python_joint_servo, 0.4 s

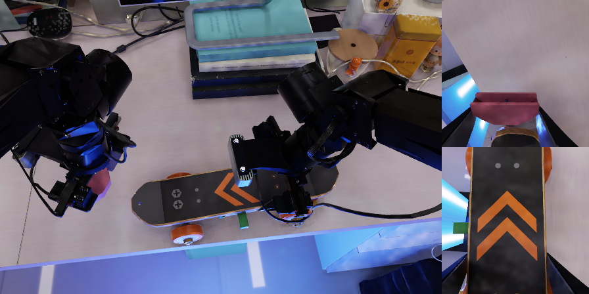R joints 25 102 72 -47 -28 -66, 298 -71 73, -3 50 -87, 100 9 1, 80. L joints -24 107 92 -78 -8 -92, 312 184 106, -4 14 -99, 92 -39 -9, 62. Camera 77 17 605, 49 -5 -87, -11 -99 0
right.servo_j([0.434, 1.783, 1.265, -0.816, -0.489, -1.152])
right.gripper.move(0.080)
left.servo_j([-0.419, 1.859, 1.600, -1.360, -0.140, -1.599])
left.gripper.move(0.062)

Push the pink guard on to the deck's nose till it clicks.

right.gripper.move(0.039)
left.servo_j([-0.422, 1.860, 1.614, -1.364, -0.152, -0.733])
left.gripper.move(0.020)
